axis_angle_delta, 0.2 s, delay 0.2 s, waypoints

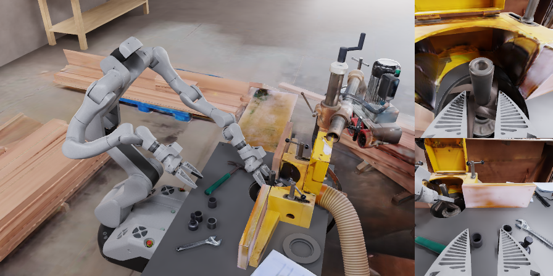R 462 -263 161, 83 -2 -56, -2 -100 0, 61. L 773 -46 47, 71 -23 -67, -31 -95 0, 64. Camera 955 -1459 1288, -29 77 -56, 94 35 0

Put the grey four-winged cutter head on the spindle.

right position: 0.0 0.0 0.0; rotation: -0.78 0.11 0.62 0.1; gripper: 6.2
left position: 0.0 0.0 -0.2; rotation: 0.66 0.75 0.06 0.3; gripper: 8.4
